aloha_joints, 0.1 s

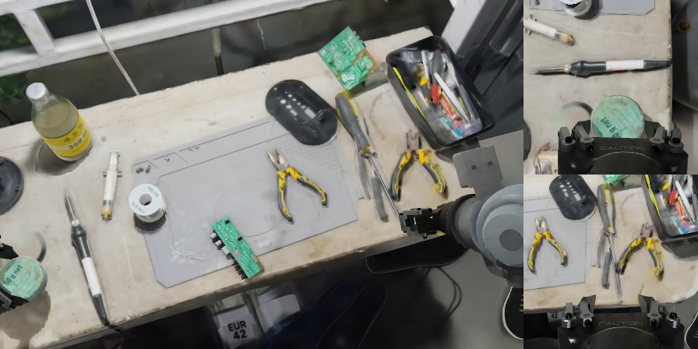R joints 56 33 -111 125 129 -18 40, 411 -192 128, 36 10 -93, 28 -96 0, 62. L joints 134 -10 -82 -109 -14 27 58, 282 440 72, 6 -15 -99, -92 -38 0, 73. Camera 121 43 965, 38 2 -93, 6 -100 0
[2.337, -0.175, -1.425, -1.895, -0.241, 0.465, 1.008, 0.72, 0.984, 0.583, -1.944, 2.181, 2.258, -0.322, 0.704, 0.62]

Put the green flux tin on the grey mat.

[2.330, -0.190, -1.449, -1.912, -0.227, 0.474, 1.038, 0.31, 0.984, 0.583, -1.944, 2.181, 2.258, -0.322, 0.704, 0.61]
